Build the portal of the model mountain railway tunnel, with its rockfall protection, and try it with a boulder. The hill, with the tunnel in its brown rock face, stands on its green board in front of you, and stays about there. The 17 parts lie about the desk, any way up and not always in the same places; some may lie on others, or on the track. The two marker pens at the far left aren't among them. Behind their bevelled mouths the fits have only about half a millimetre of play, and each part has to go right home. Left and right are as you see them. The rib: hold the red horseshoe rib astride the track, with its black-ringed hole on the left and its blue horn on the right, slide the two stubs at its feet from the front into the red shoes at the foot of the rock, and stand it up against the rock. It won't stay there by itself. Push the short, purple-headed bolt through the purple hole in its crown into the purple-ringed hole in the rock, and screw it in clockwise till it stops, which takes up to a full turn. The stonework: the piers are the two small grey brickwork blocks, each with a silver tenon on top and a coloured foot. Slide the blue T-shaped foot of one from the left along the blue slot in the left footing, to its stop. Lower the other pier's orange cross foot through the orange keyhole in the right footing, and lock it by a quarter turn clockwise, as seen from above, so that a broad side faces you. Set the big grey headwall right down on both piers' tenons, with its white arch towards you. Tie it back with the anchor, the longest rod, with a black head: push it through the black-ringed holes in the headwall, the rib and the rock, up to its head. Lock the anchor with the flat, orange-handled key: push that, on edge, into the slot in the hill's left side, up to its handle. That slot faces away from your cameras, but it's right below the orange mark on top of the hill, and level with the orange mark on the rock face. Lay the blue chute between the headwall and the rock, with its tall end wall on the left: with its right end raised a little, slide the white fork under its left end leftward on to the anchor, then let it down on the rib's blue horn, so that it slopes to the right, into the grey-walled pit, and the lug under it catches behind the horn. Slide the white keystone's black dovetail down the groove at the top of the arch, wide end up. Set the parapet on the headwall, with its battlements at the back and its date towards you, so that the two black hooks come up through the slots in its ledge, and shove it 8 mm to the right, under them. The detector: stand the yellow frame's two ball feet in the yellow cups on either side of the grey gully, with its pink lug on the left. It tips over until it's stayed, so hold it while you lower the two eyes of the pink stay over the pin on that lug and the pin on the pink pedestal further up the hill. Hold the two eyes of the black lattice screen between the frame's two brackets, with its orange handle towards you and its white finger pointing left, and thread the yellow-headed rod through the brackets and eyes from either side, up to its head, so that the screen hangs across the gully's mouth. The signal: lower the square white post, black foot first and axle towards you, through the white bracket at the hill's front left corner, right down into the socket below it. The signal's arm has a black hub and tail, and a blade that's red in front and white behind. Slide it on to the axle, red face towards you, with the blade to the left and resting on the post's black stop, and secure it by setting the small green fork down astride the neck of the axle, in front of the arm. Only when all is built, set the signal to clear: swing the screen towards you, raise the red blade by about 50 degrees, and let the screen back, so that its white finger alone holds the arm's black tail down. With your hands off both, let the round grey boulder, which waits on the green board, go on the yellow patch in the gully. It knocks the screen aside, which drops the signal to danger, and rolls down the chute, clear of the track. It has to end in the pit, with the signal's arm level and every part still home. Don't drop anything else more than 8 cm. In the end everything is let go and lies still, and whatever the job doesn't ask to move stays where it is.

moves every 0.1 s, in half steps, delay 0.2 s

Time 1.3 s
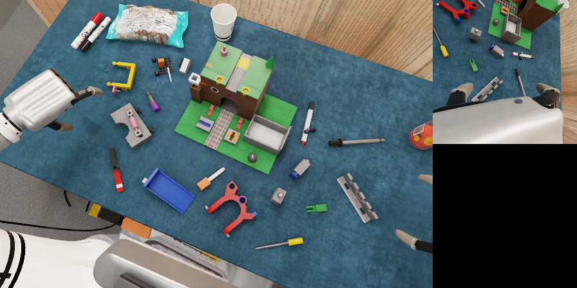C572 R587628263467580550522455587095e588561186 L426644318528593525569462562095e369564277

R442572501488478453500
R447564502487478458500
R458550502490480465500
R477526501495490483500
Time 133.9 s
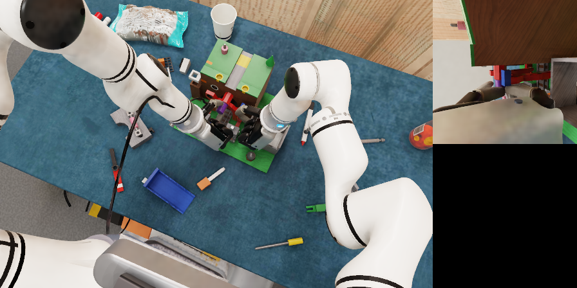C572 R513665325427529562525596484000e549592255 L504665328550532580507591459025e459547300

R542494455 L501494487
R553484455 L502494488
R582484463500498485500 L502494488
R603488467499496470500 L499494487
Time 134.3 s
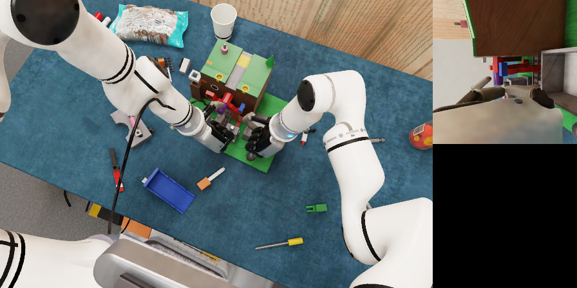C572 R520663318428529563524596485000e556594250 L504664325550532580507591459025e458547301

R612496473499492455500 L499494487
R613506474499490444500 L500494489
R607506477499488442500 L502494488
R606500475499488442500 L499496487
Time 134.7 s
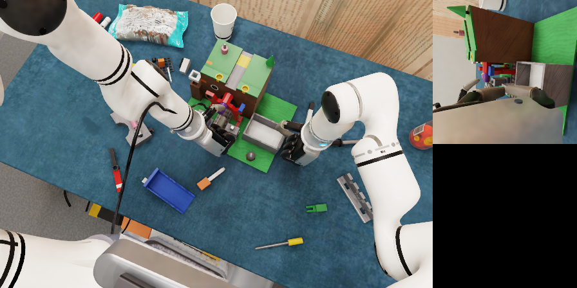C572 R542662312436549560552584486000e564592246 L505663323550532580507591459025e455546302

R604494476499486442500 L495492487
R602490474497484443500 L489490489
R596484477497484443500 L489488489
R594480476497484443500 L488488487
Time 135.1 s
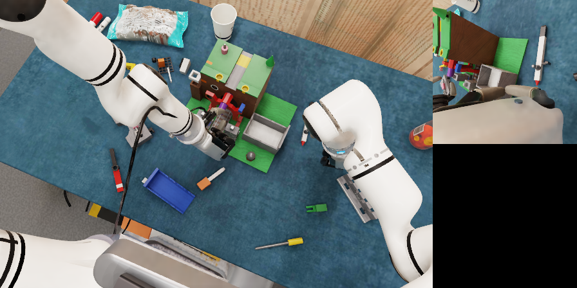C572 R564661308456572554582556493000e567590245 L504661320550532580507591459025e450546304

R585474477495480444500 L488488487
R581468476495478444500 L488486487
R571464478496476446500 L488486487
R565464478494476448500 L488486487
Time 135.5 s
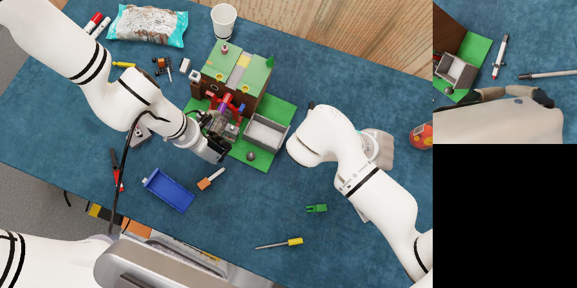C572 R582656303481586548598519504000e569588244 L501659317550532580507591459025e443546307

R557464481494472448500 L488486487
R551464482493470449500 L488486487
R540466482491468452500 L488486487
R533464485492464454500 L488486486
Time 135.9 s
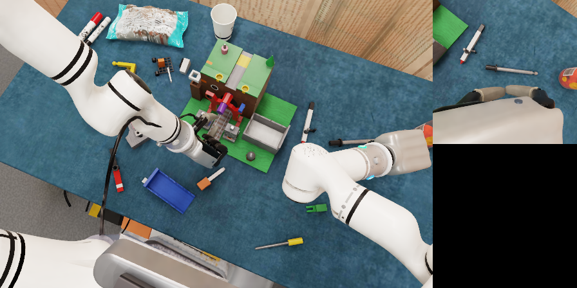C572 R594648299505590543596483524000e572587242 L499656314550532580507591459025e439546308

R521468483491460456500 L488486486
R513472484490460459500 L488486487
R499480481490456463500 L488486487
R492484480489454468500 L488486487
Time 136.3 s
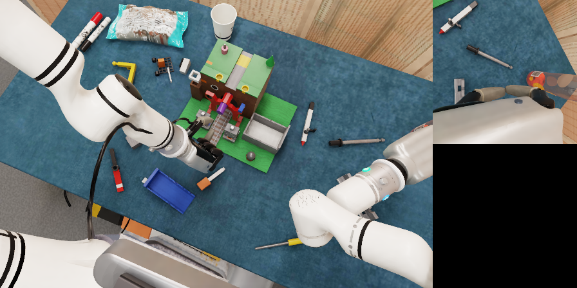C572 R599642297522588541576458550000e576585238 L496653311550532580507591459025e435545308

R481492473487450473500 L488486487
R471496471486448475500 L488486487
R459504462486446482500 L488486487
R452506457487444488500e530478458 L488486487
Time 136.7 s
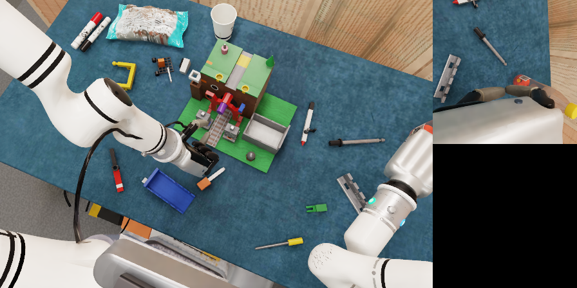C572 R595640292525587543543450575000e580581234 L494651308550532580507591459025e433544308

R444510445485444495500e533472448 L490488487
R436512437486444501500 L491488488
R428512428487444510500 L492488490
R428510417486446512500 L492490490
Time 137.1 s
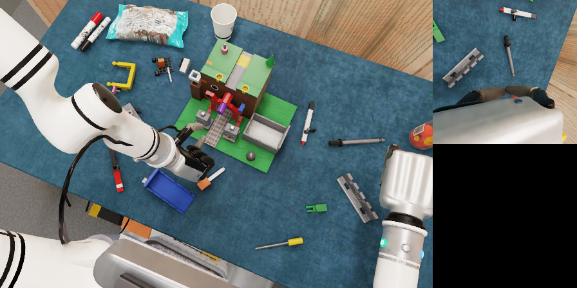C572 R583641282511590542508457590000e585576226 L492648305550533580507591459025e430543308

R460510417490468508500e520488442 L492490490
R491510424497488503500e518500426 L492490490
R503506458 L496492495
R501500491
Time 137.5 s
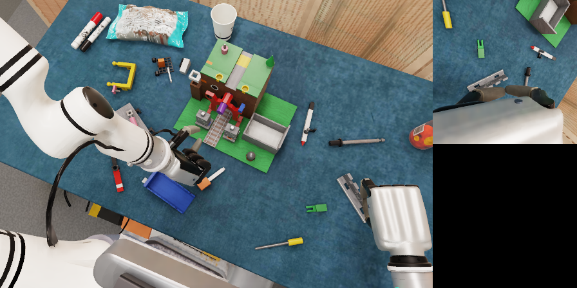C572 R574644265495593537488463592000e588574219 L490646303550532580507591459025e429542308

R501496504
R501498502
hold
hold
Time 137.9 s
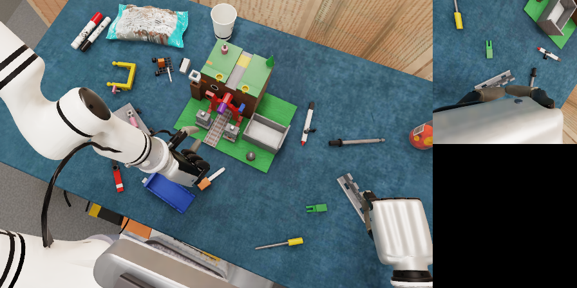C572 R574644263495593537487463592000e589574215 L490646303550532580507591459025e428541308

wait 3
L498502501e502502499
L494504507501496502500e498504501
L487506516503492501500e494508502
L481510523502488499500e491512504
L474514527502484499500e487514505
L468516532502480499500e483518507
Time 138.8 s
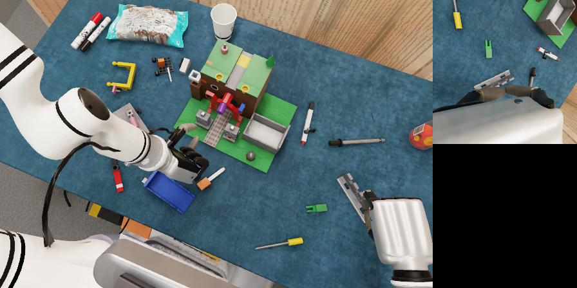C572 R574644263495593537487463592000e589574215 L488647306546531583509591461025e427543308

L465516537504478499500e479522506
L461516542506476498500e477524507
L455518544505472496500e474526506
L451518543504470494500e469526504
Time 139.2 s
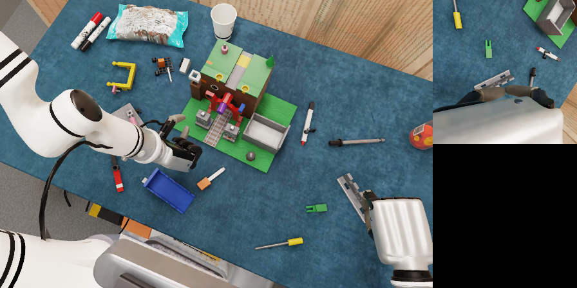C572 R574644263495593537487463592000e589574215 L480650314531529591517592465026e423546309

L451516543505468491500e467528503
L450516542504466490500e466532501
L448516538503466486500e463532500
L447514534504464483500e460532497
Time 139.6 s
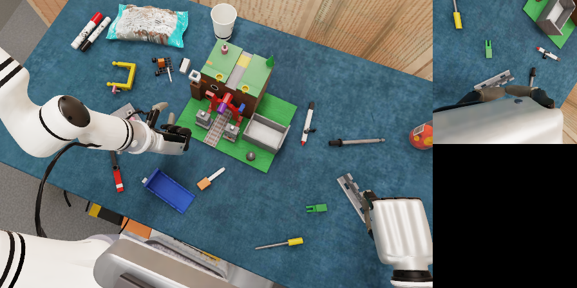C572 R574644263495593537487463592000e589574215 L470653323509525596531591473026e416552310

L450512531505464481500e459536495
L451510524503464480500e458536493
L453510517501464476500e457534489
L456508513502464473500e458534487
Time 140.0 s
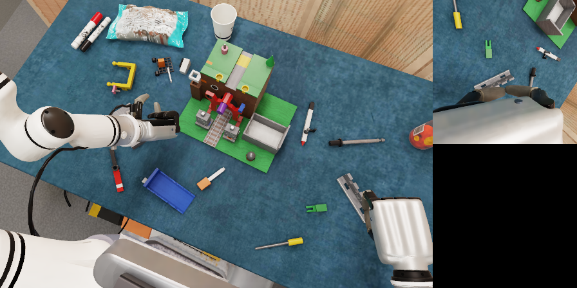C572 R574644263495593537487463592000e589574215 L459655329485524596549586486026e408559309

L462508507501466471500e459534484
L466506501500466468500e458532480
L471504497497466465500e457530478
L475502493496468463500e458528476
